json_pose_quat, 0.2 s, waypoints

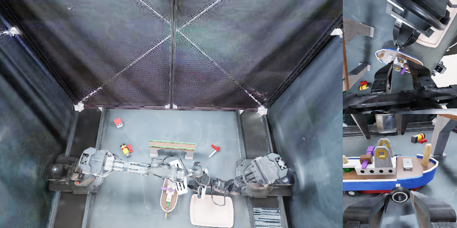R -30 -87 54, 19 91 -37, 98 -21 -1, 31. L -39 -44 144, 5 -17 -98, -96 -29 0, 39. Camera -222 6 1251, 44 0 -90, 2 -100 1
{"right": {"position": [-0.030, -0.087, 0.054], "rotation": [0.355, -0.645, -0.521, -0.433], "gripper": 0.031}, "left": {"position": [-0.039, -0.044, 0.144], "rotation": [0.055, 0.799, -0.594, 0.070], "gripper": 0.039}}

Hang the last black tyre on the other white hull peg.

{"right": {"position": [-0.030, -0.078, 0.054], "rotation": [0.356, -0.643, -0.522, -0.433], "gripper": 0.000}, "left": {"position": [-0.039, -0.043, 0.144]}}
